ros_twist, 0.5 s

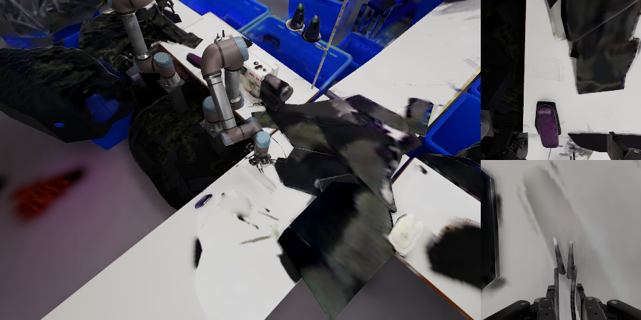R -7 -729 60, 0 0 -100, -91 41 0, 26. L 301 610 257, 10 -57 -82, 98 17 -1, 87. Camera -502 -1123 1360, 30 34 -89, 74 -67 -1

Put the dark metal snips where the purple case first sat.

right_twist: {linear: {x: 0.002, y: 0.001, z: 0.000}, angular: {x: 0.00, y: 0.00, z: 0.00}}
right_gripper: {position: 0.000}
left_twist: {linear: {x: 0.000, y: 0.000, z: 0.000}, angular: {x: 0.00, y: 0.00, z: 0.00}}
left_gripper: {position: 0.088}
